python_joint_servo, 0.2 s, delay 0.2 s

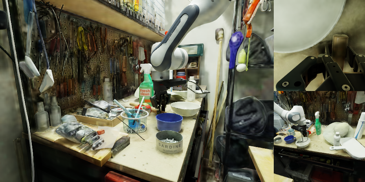R joints -18 22 -6 -119 2 141 -2, 537 -237 12, -2 0 -100, 40 92 -1, 32. Camera 316 479 253, 44 -88 -17, -90 -44 -2
arm.servo_j([-0.311, 0.388, -0.098, -2.072, 0.030, 2.454, -0.039])
arm.gripper.move(0.032)

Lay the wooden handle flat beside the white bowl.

arm.servo_j([-0.310, 0.385, -0.098, -2.087, 0.030, 2.480, -0.039])
arm.gripper.move(0.000)
